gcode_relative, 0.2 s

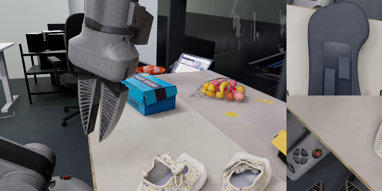R 346 -337 162, -17 13 -98, 76 -61 -21, 23. L 362 390 80, -14 -5 -99, -31 95 0, 103. Camera 372 -697 358, 14 93 -35, 99 -15 0

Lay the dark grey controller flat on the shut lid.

T1 G91 G1 X-6.8 Y-0.7 Z4.0 A0.0 B-0.1 C0.0 S24.0
T2 G91 G1 X0.0 Y0.0 Z0.0 A0.0 B0.0 C0.0 S103.8
